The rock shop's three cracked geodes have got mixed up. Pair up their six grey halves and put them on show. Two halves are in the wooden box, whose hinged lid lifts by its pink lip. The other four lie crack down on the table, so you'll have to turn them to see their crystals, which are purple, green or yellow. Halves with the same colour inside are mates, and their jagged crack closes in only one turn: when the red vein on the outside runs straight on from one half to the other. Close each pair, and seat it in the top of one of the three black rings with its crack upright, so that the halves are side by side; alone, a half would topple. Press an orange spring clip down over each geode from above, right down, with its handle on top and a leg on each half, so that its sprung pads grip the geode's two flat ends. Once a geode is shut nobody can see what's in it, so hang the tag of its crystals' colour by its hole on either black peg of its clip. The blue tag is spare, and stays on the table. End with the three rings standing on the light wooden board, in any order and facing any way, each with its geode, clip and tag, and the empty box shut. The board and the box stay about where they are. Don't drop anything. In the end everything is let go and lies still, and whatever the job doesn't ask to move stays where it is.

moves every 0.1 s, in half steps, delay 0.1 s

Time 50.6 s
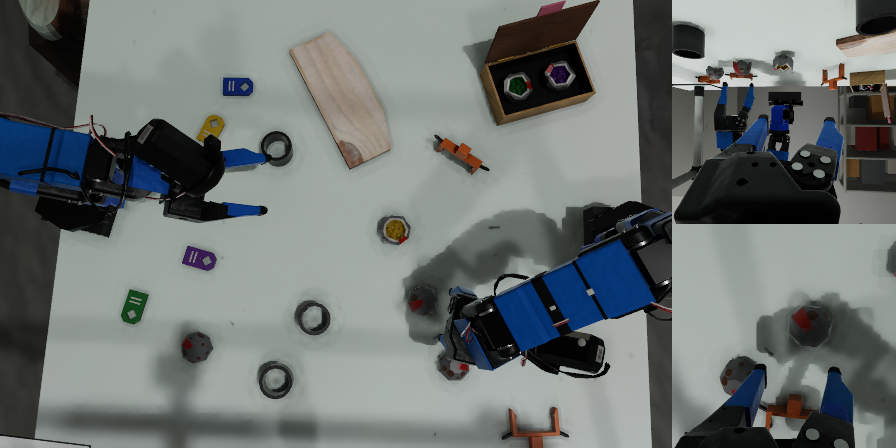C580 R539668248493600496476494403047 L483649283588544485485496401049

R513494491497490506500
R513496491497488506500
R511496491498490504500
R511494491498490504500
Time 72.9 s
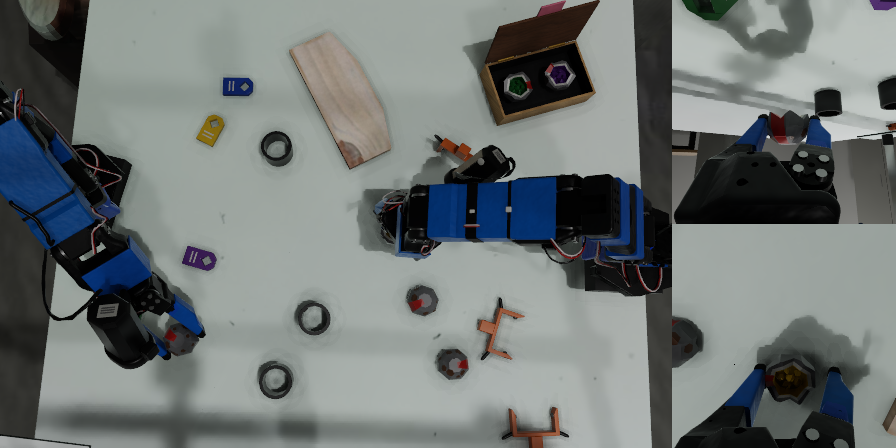C580 R523675277500600500559500419047 L459661243538565434415497448037

hold
hold
R498498504500502500460
R495496511500504500460
R497498510500504500465
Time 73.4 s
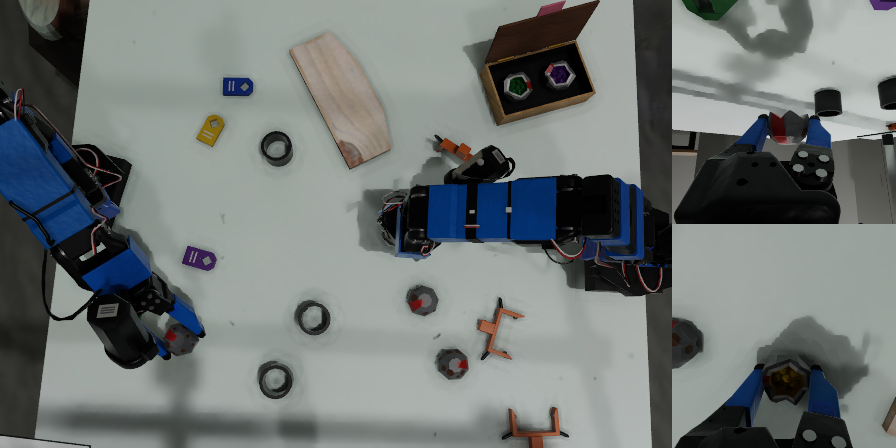C580 R523675277500600500559500420035 L459661243538565434415497448037

R498500504500502500466
R498500504500502500466
R498500504
R499500506
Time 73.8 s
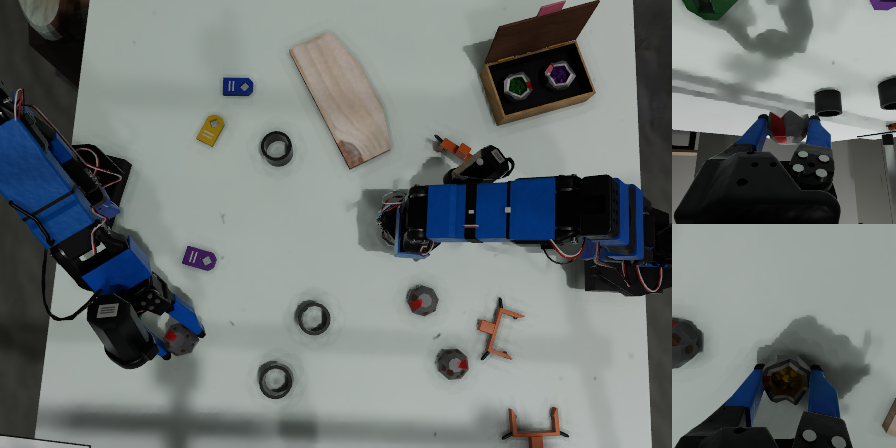C580 R523675277501600500559500420035 L459661243538565434415497448037

R501500506
hold
hold
hold
hold
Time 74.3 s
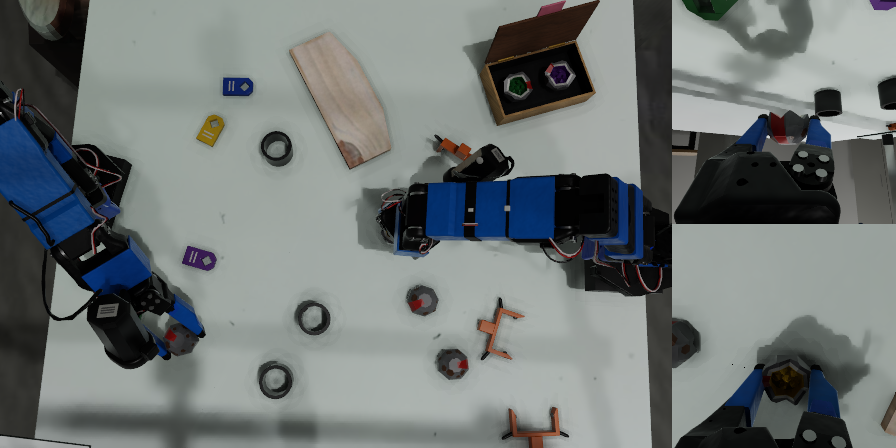C580 R523675277500600500559500419035 L459661243538565434415497448037

hold
R498486500500502502490
R496474500
R494478501500502504490
R488480501501504508490
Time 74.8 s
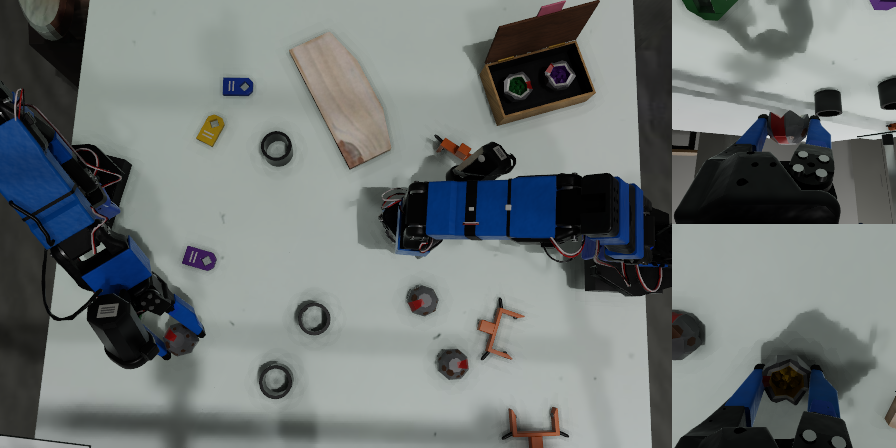C580 R524674277504600500558498419035 L459661243538565434415497448037

R490488501501538506490
R492490501500570504490
R494494501500576504490
R496496498500578502490
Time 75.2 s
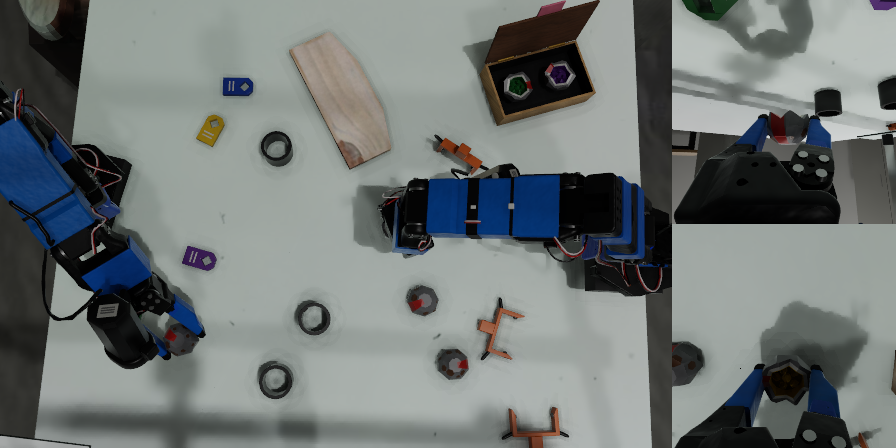C580 R523672278501600500526500403035 L459661243538565434415497448037

R496498498500578502490
R496498498500578500490
R498498498500578500490
R496496498500578502490
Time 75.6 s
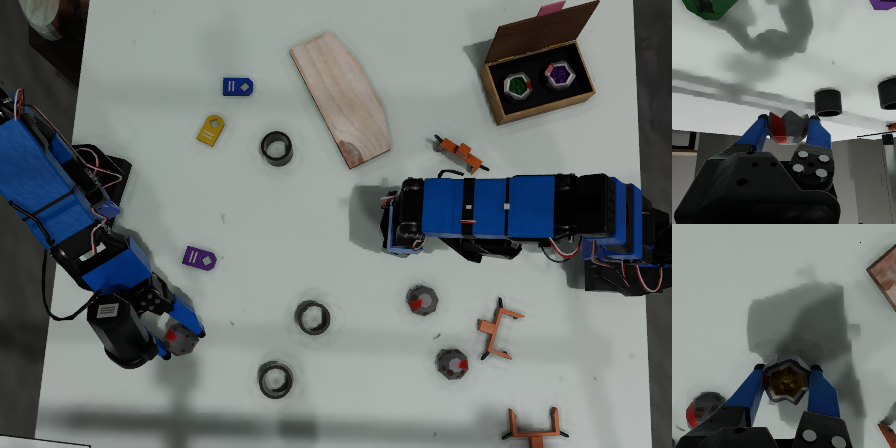C580 R523672278501600500465500406035 L459661243538565434415497448037

R498498498500580502490
R498498498500580500490
R498506500500546500490
R498512502500510500490
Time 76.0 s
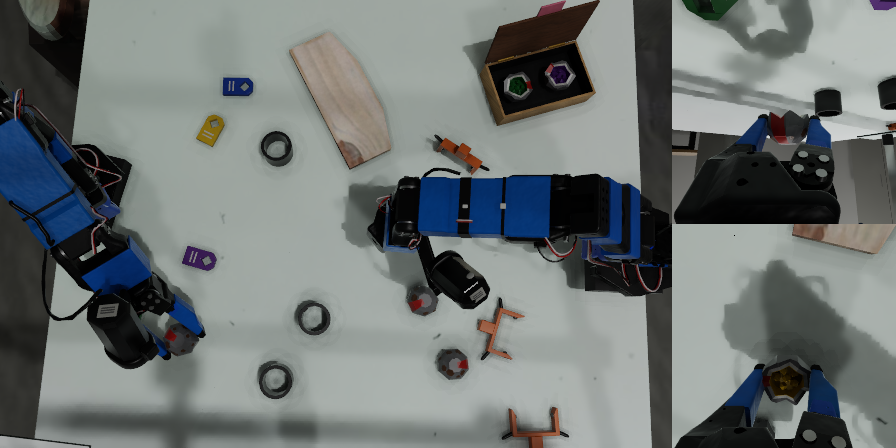C580 R524672277501600499420501440035 L459661243538565434415497448037

R500512500
R498512500500502502490
R496514500
R498514500
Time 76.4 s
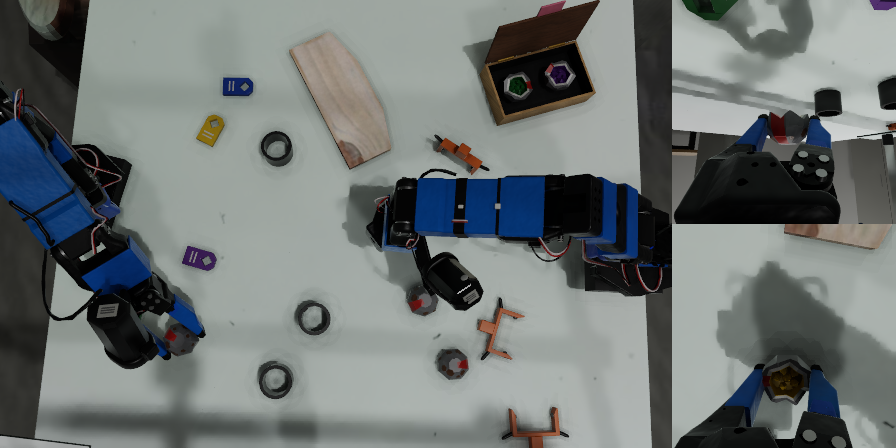C580 R524674277502600499419501442035 L459661243538565434415497448037

R498508498
R498506498
R500504500
R500504500
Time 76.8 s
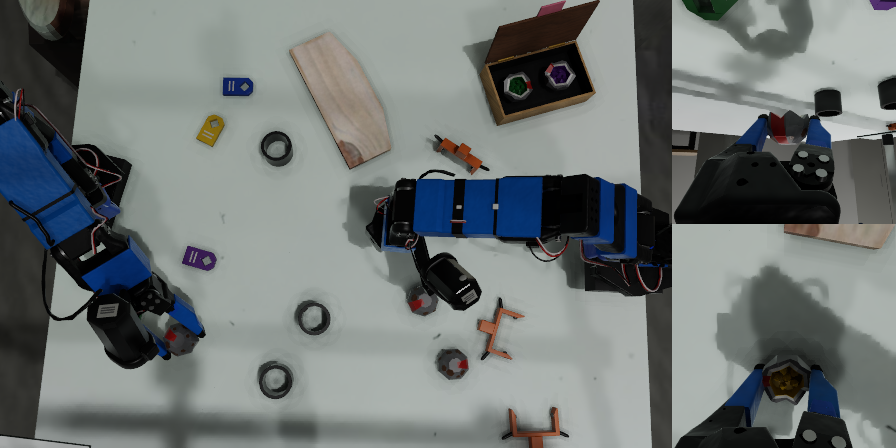C580 R524675277502600499418501442035 L459661243538565434415497448037

R498504498
R498504498
R500504500
R502504500
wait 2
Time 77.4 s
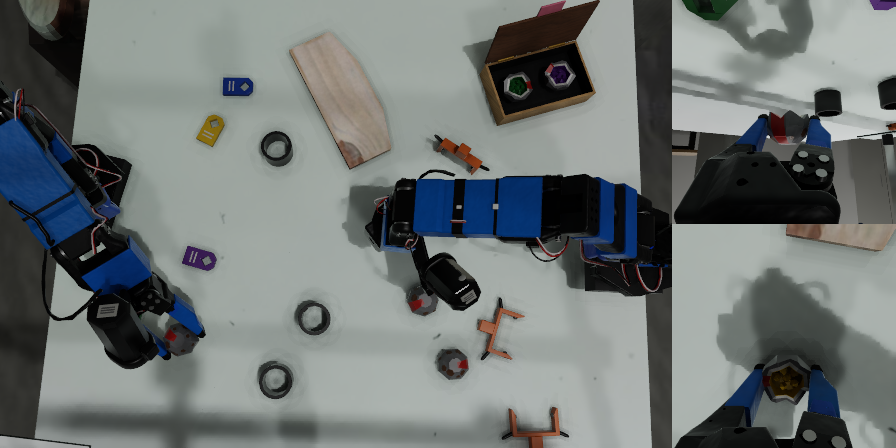C580 R523675277501600499418500442035 L459661243538565434415497448037

hold
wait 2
R500500500500500500514
R500500500500500500512
R500500500500500500510
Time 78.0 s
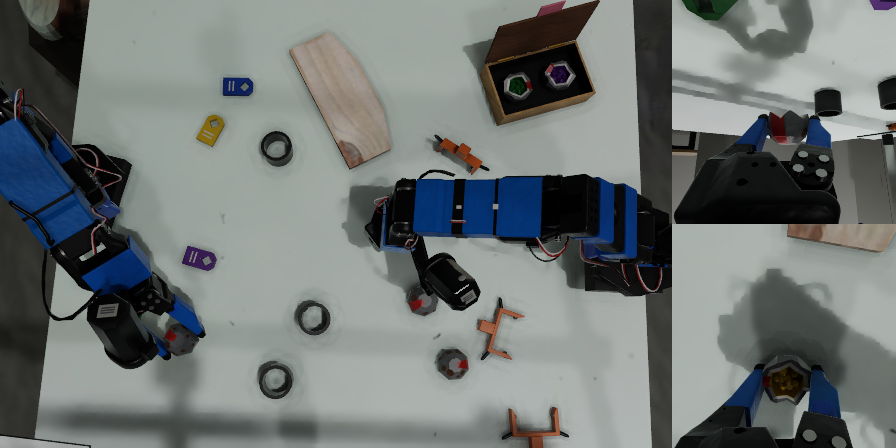C580 R524676277501600499418500442040 L459661243538565434415497448037

R496494500
R498494500
R498494500
hold
R497496494500498500500
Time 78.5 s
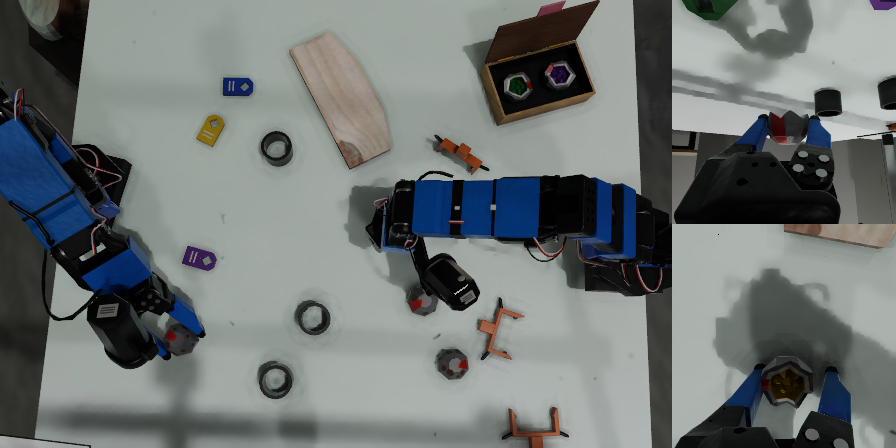C580 R524676277502600499418501442045 L459661243538565434415497448037

R495496488500496498500
R497498490
R497500494
R502502496
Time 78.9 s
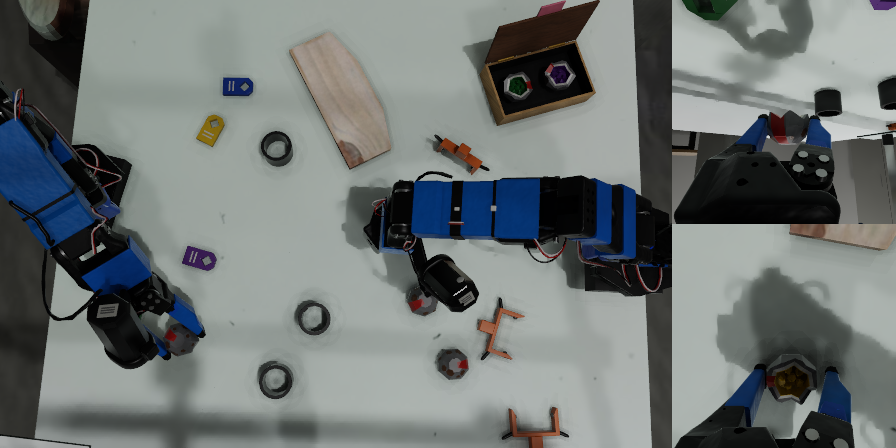C580 R523675277501600499418501442045 L459661243538565434415497448037

R502502496
R502502496
R502502496
hold
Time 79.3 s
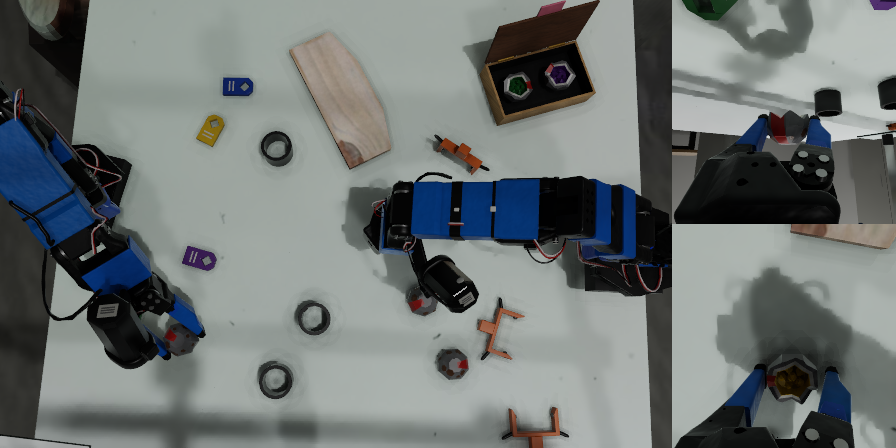C580 R523675276501600499418501442045 L459661243538565434415497448037

hold
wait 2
R498472500 L527502514496484498490
R496446500500500502500 L555506527496468498490
R490458501501500508500 L536506519498480498490
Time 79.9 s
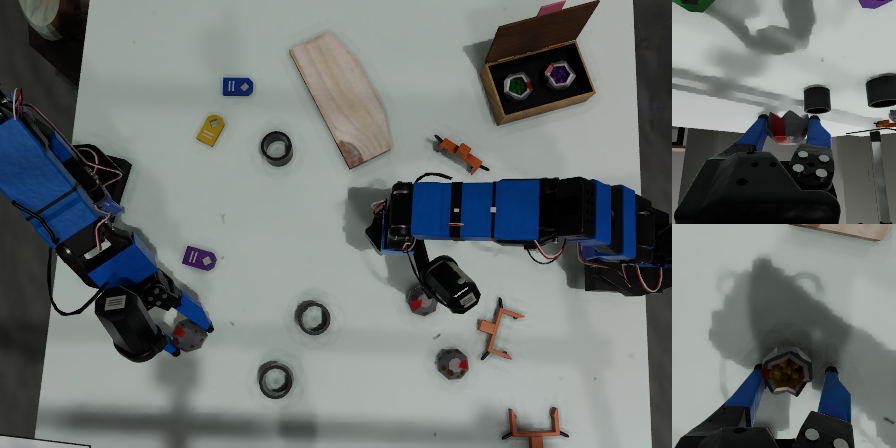C580 R524673276505600499419504442045 L463661245544564436419497441037

R503476512501494506500 L536504517498480498490
R518484522500490502500 L555504527496470496490
R514488519500492502500 L542506522498478498490
R523482528500490502500 L542504520496480496490
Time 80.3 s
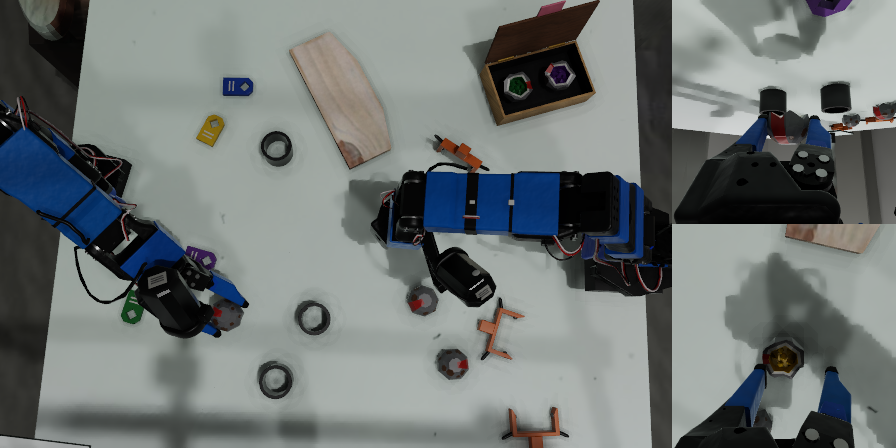C580 R525668278502600499421501439045 L472662250555562445431497428037

R536472539500482502500 L557504529495472494490
R533474535500484502500 L551504526498476496490
R537484537500484504500 L550504524498478496490
R546492546500482504500 L559504529498476496490
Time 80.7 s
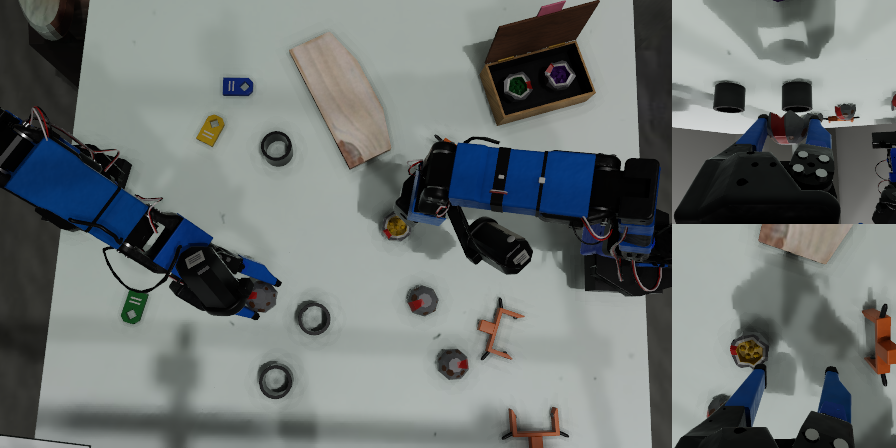C580 R531664284502600499429501429045 L483663255566560454445497417037

R553494551500484502500 L561504531495476494490
R553496551500484502500 L561504529497478494490
R555498551500488502500 L559506531498480496490
R552500547500490502500 L557506531498480496490
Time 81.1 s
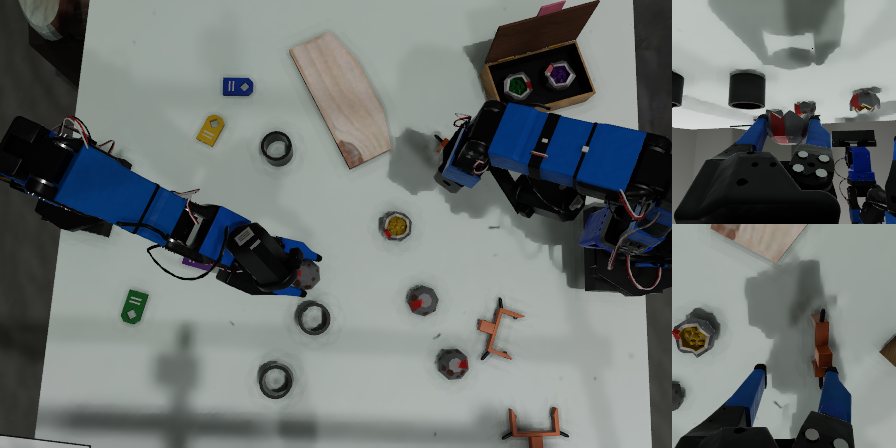C580 R542663295501600499440500420045 L496665262574557466460497408037

R537498535500492502500 L540506520498486498490
R518498516 L534504517500490498490
R507498505 L534504517500492498490
R504500504 L532504517500490498490
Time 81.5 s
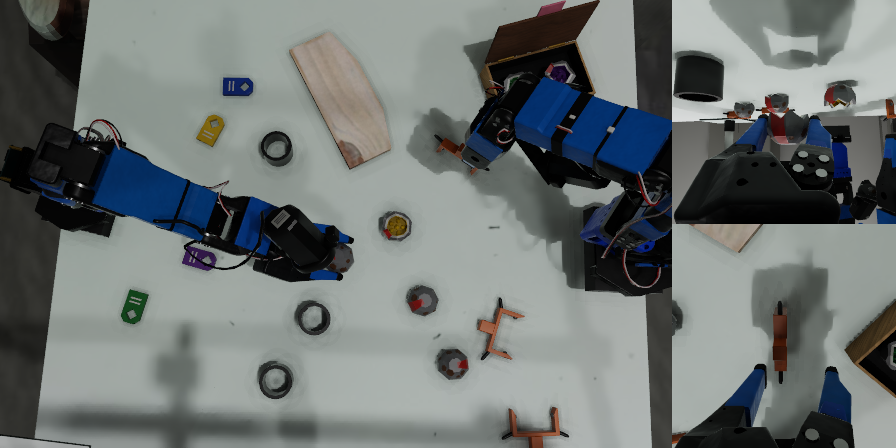C580 R548663300501600499443500418045 L505665267579554473469497405037

R504500504 L523504512500494498490
R502500504 L519504510500494498490
R502498504 L515506507
R502498504 L513504507500496500490
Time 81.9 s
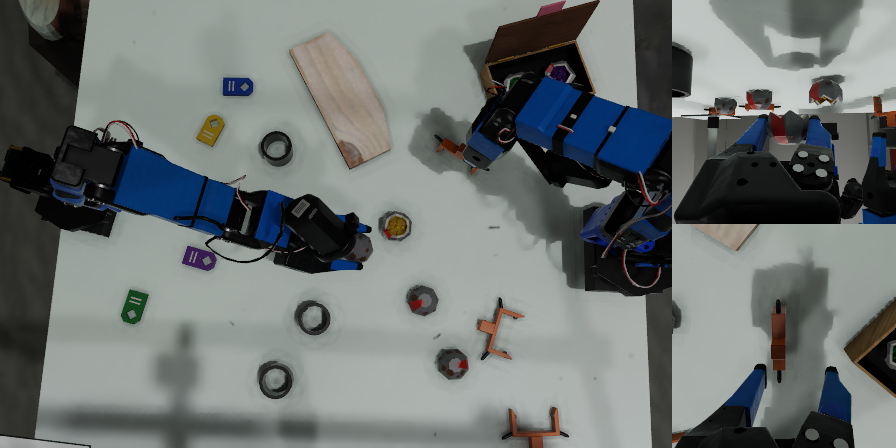C580 R548663300501600499443500418045 L510665269582553476474497404037

L513504507
L511504507500496500490
L511504507
L508504503
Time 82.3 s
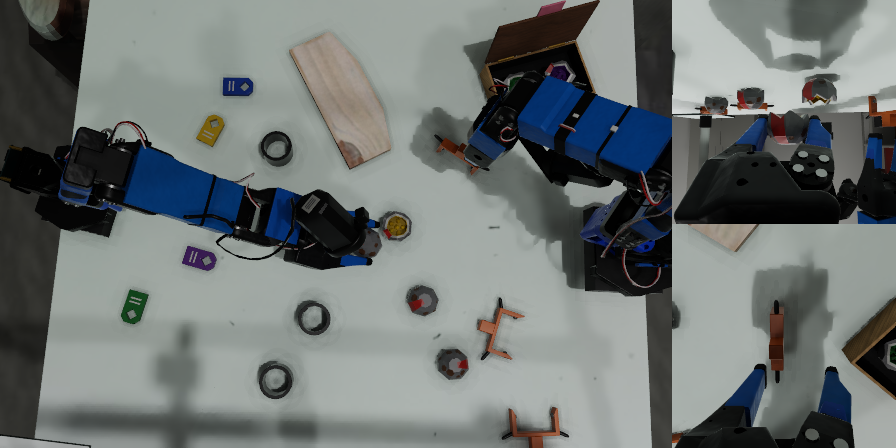C580 R548663301501600500443500418045 L513665271583552478476497403037

L502504502
L500504500
L500504500
L498504500
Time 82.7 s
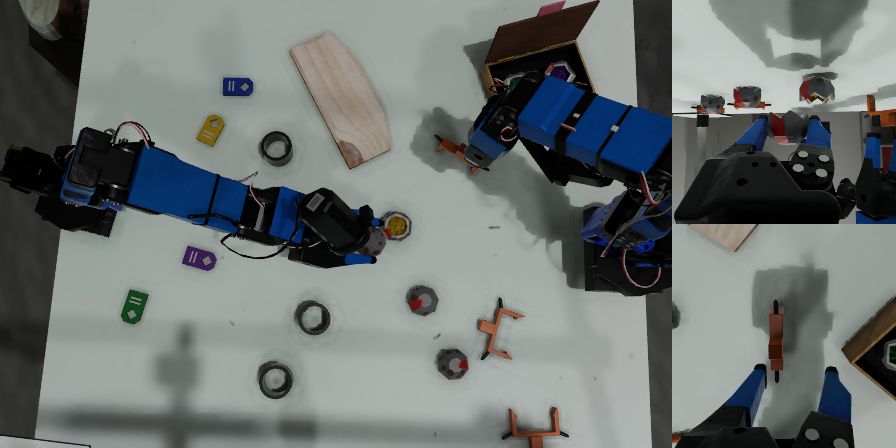C580 R548663301501600500443500418045 L514665271583552479477497403037

L498504500
L498504500
L498504500
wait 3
R489512511500500500478 L522500516503494510490
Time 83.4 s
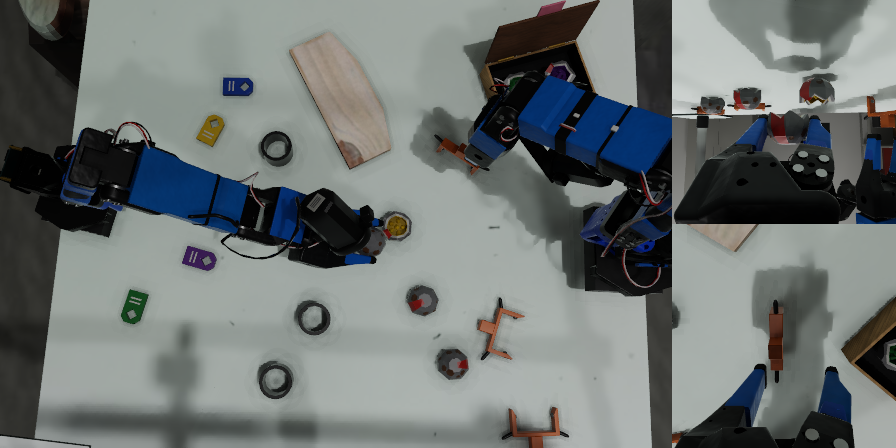C580 R548663301501600500443500418045 L514665271583552479477497403037

R480522520500500500478 L541498528504490518490
R483518516500500500486 L536488521503492508490
R494524505 L529488511500496504490
R500532500498500498500 L527496514501496508490
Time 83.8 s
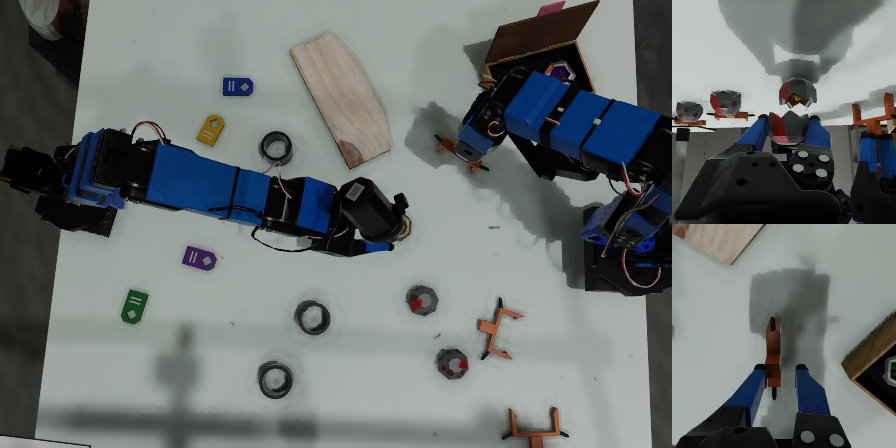C580 R546666303499600500443500418025 L519666275578561484482497402037

R504528498495500494500 L519496512500496504490
R504516498 L512494505
R502506498 L512496501
L506504501
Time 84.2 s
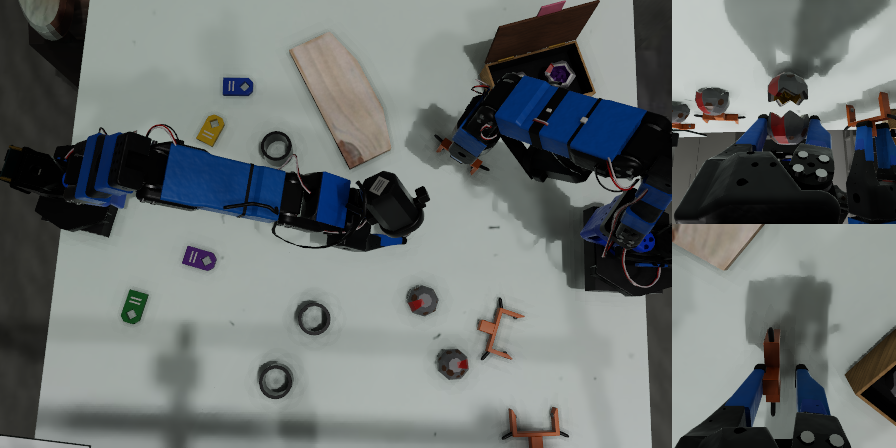C580 R545669303500600500443500418025 L523666277576564487485497401037

L500512502
L496514502500500502490
L498514500
L500514500
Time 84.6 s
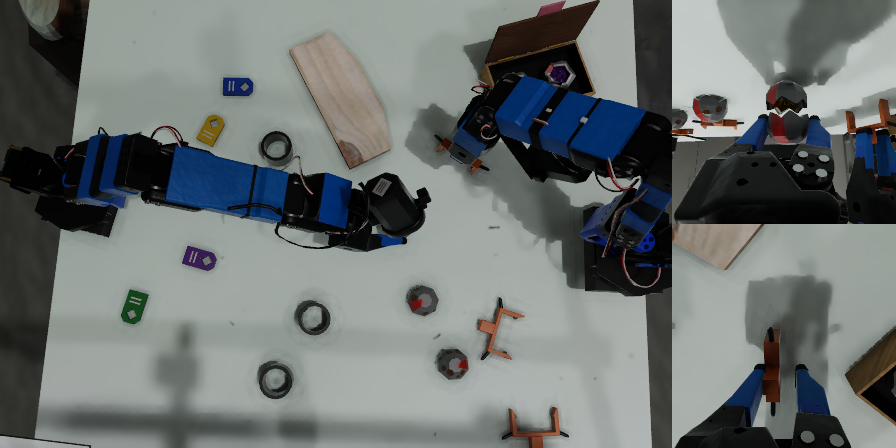C580 R546669303501600500443500418025 L523669277575565487485497401037

L502506500
L502504500
L502508500
L502506500
